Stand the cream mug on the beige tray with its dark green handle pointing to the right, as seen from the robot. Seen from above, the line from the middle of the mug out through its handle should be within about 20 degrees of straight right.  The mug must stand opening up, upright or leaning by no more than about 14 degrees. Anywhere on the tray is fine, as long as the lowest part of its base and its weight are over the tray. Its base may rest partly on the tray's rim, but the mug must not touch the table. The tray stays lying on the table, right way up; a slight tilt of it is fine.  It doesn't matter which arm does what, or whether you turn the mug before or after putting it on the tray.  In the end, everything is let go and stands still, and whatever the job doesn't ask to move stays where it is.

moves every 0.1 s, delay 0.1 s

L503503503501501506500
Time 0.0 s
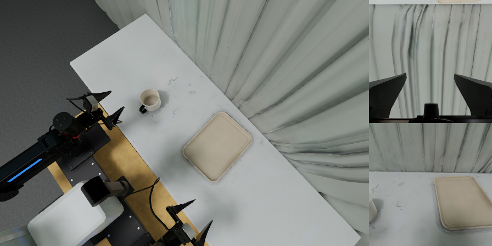C574 R517682226576507564436499577085 L438681326576506564436500577084

L506506506502502513500
L510506510505505521493
L514506512507508527493
L516509514508511531491
L517511515508514533494
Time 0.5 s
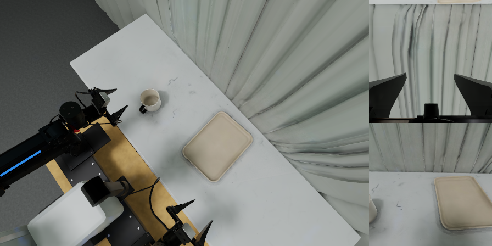C574 R517682226576507564436499577085 L442687331574529560444479580077

L517514516506517533491
L517516515504519533494
L517518514503522532491
L516519513502524531494
L516520513499526529491
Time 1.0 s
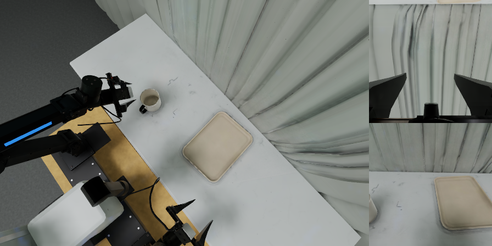C574 R517682226576507564436499577085 L450694340564564543486454588063

L516520513497528527493
L516522511495530525490
L515523510493531523493
L515523509490533520494
L515523508487534518500
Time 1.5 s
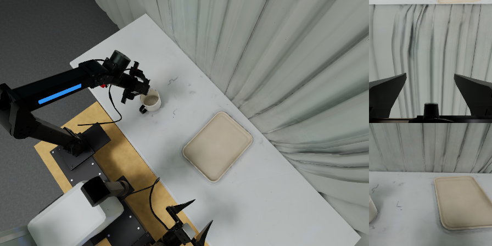C574 R517682226576507564436499577085 L459702349545588514542465584049

L515525506484534515500
L514526504482534513500
L510525499481531509500
L507523494481528506500
L503518490484521503500
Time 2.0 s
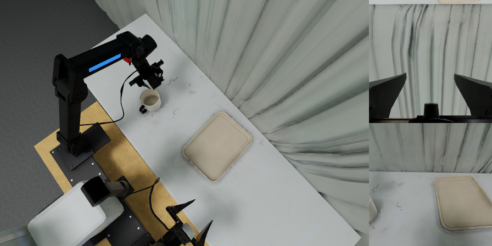C574 R517682226576507564436499577085 L468714356524595478583492556047

L500513488486515502500
L499506490491508501500
L498503490494503500500
L498501492495501500500
L499501494496500500500
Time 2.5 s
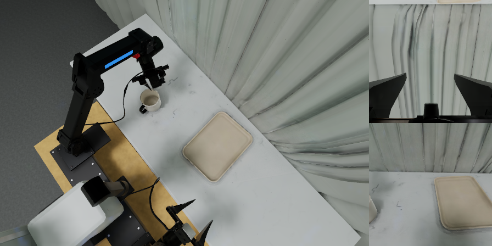C574 R517682226576507564436499577085 L469718355517592464591500541047

L499501494496500500500
L498502494496500501500
L499502494496500501500
L498502494496500501500
L498502493496500501500
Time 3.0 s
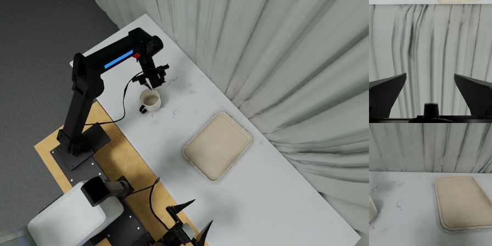C574 R517682226576507564436499577085 L470717355517592464591499541047

L498502493496500501500
L498503493496500501500
L498503493496500501500
L498502494496500501500
L498502494496500501500
L498502494496500501500
L498502493496500501500
L498503493496500501500
L498503494496500501500
L499502494496500500500
L499502494496500500500
L499502494496500501500
L498502494496500501500
L498503494496500501500
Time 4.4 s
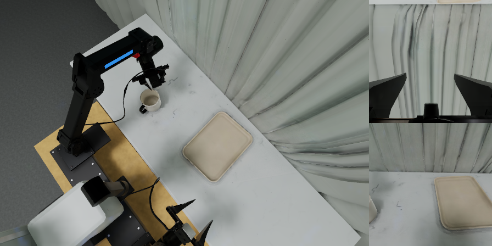C574 R517682226576507564436499577085 L470717355517592464591499541047

L498503493496500501500
L498503493496500501500
L498503494496500501500
L498502494497500501500
L498502494497500501500
L498502494497500501500
L499501495497500500500
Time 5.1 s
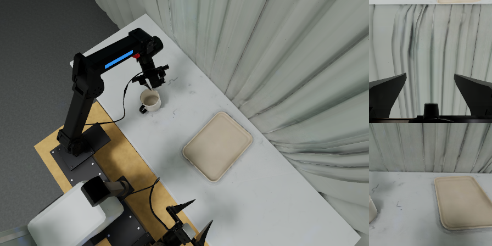C574 R517682226576507564436499577085 L469718355517592463591500541047

L499501495497500500500
L499501495497500500500
L499501495497500501500
L500506491497500501500
L500512486497500501500
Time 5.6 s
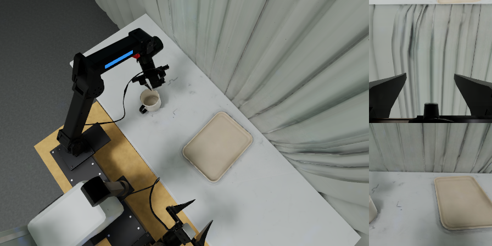C574 R517682226576507564436499577085 L469718355517592464591500541047

L503522483497500500500
L506527483
L506528484
L506526485
L505518489497499500500
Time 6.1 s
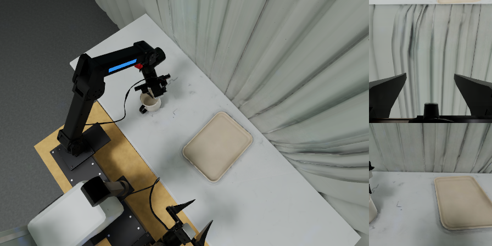C574 R517682226576507564436499577085 L470729349516592463592500540047

L504513491497499500500
L501508492496499500460
L499505492496499501460
L499503493496499501469
L499503494496500501488
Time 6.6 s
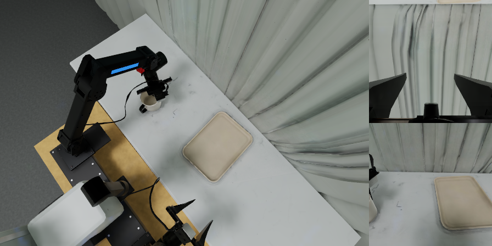C574 R517682226576507564436499577085 L472733348517592464591499541010

L498503494497500501493
L498503494497500501493
L498504494497500501493
L498504494497500501493
L498503494497500501493
L498503494497500501493
L498504494497500501493
L498504494497500501493
L498504494497500501493
L498503494497500501493
L498503494497500501493
L498503494497500501493
L498503494497500501493
L498503495497500501493
L498503495497500501493
L498503495497500501493
L498503495497500501493
L498502495497500501493
L498502495497500501493
L498503495497500501493
L498503495497500501493
L498503495
L498503495
L498502495
L498502495
L498502495
L498494495
L498486495
L501470493498497501493
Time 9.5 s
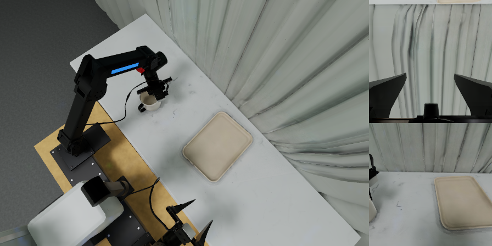C574 R517682226576507564436499577085 L472732347517591462591500541008

L506455495499494500493
L525452485500482499493
L540458473499472499493
L554475461498465498493
L560487459498461497493
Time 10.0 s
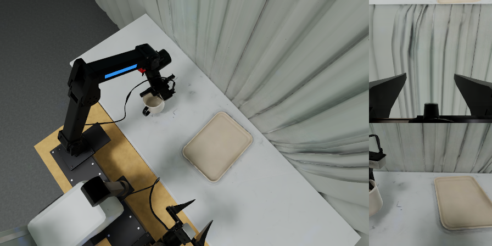C574 R517682226576507564436499577085 L481719339522592467580502560008

L560493460499459497493
L560492462501459497493
L560490462501459496493
L560490462501458496493
L559490461501458495493
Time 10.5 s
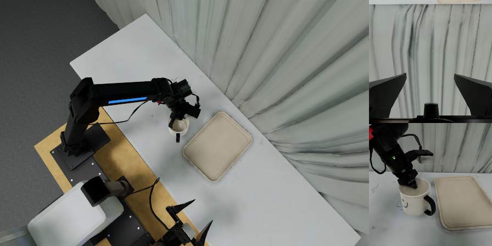C574 R517682226576507564436499577085 L505720316534593486533502594008

L558492460501459495493
L550495465501465495493
L543498471501469495493
L531505484501479496493
L524509492501488496493
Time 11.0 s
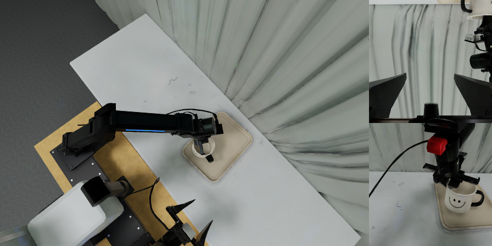C574 R517682226576507564436499577085 L526724296535593507483499599008

L517508500501494495493
L515506503502496494493
L515502503502498493493
L514502503501499494493
L512502503501499495493
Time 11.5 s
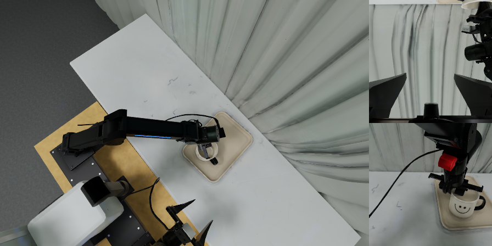C574 R517682226576507564436499577085 L529732294535593509476499597008

L509504503501499496493
L507504502501499497493
L505503502501499497493
L505503503
L505503503
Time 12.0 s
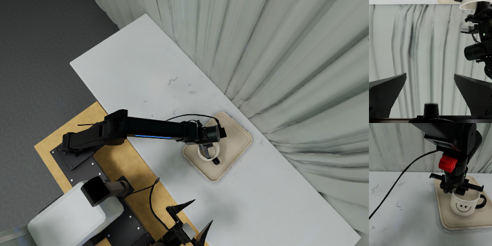C574 R517682226576507564436499577085 L530732294537592509476500597008

L504503503
L504503502
L504503502
L504503503
L504503503501499499528
L504503502501499499528
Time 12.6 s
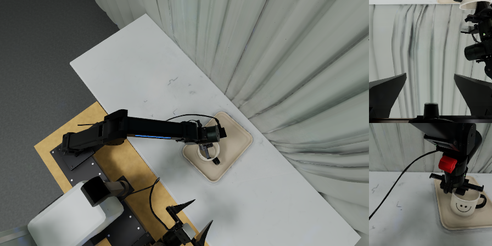C574 R517682226576507564436499577085 L530732294538592509477500597012

L503502503501499499520
L505495504502498497500
L506495504502499497500
L505494504502499498500
L505494504502499498500
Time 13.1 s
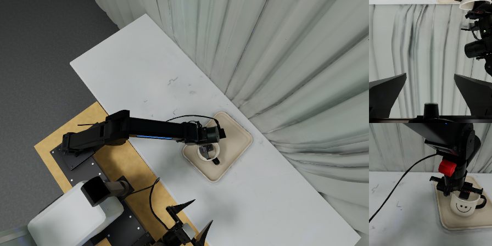C574 R517682226576507564436499577085 L530734294537593508476501597035

L500483503502499498500
L496473501502499497500
L488458500502499497500
L486449501502499496500
L478454508502498497500
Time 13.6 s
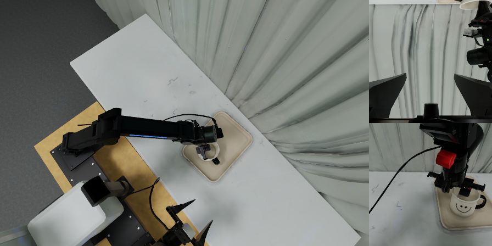C574 R517682226576507564436499577085 L525726292536593508477501597035

L471462514502498497500
L472473518502499498500
L479479520502499497500
L492486513502500496500
L502490507502500496500
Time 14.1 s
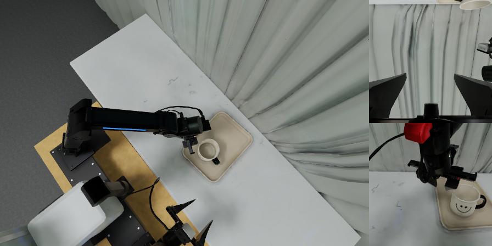C574 R517682226576507564436499577085 L511714297535593509475500597035

L507491503502500496500
L507491503502500496500
L507491504502500496500
L507491504502500496500
L507491504503500496500
L507491504503499496500
L507491504502499496500
L507491504502499496500
L507491505502499496500
L507491505502499496500
L507491505502499496500
L507491505503499496500
L507491505503499496500
L507491505502499496500
L506491505502499496500
L506491505502499496500
L507490505502499496500
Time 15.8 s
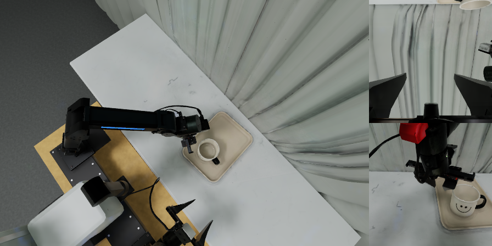C574 R517682226576507564436499577085 L510714297535593508476501597035

L507490505503499496500
L507490505503499496500
L507490505502499496500
L507490504502499496500
L507490505502499496500
L507490505502499496500
L507490505502499496500
L507490505503499496500
L507490505503499496500
L506492504502499497500
L505493504502499497500
L505493504502499497500
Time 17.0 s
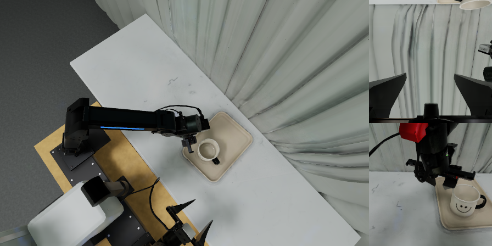C574 R517682226576507564436499577085 L511713298536593509476501597035

L505494503502499497500
L504494504502499498500
L504494503
L504494503
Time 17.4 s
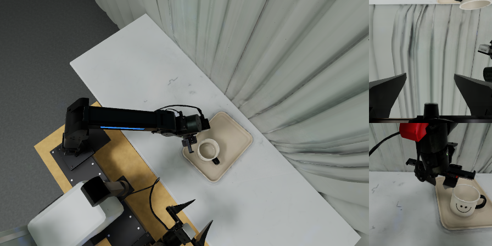C574 R517682226576507564436499577085 L511713298537593509476501597035

done
